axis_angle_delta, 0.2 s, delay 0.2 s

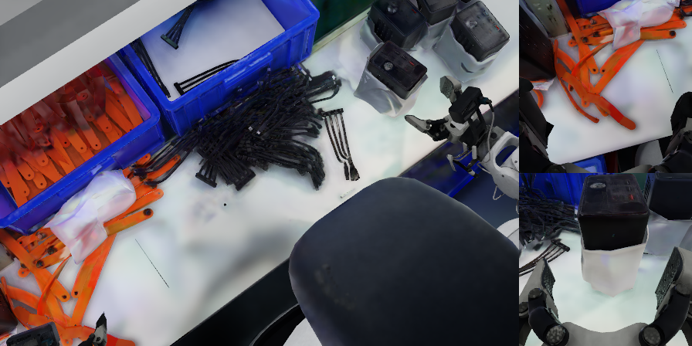R 345 -461 117, 98 19 -11, 19 -98 0, 108. L 360 354 217, 80 -20 -57, -25 -97 -2, 120. Camera 132 112 1298, 23 -17 -96, -59 -81 0

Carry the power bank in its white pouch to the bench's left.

right position: 3.9 -0.1 -2.8; rotation: 0.23 -0.74 0.64 4.4; gripper: 10.8
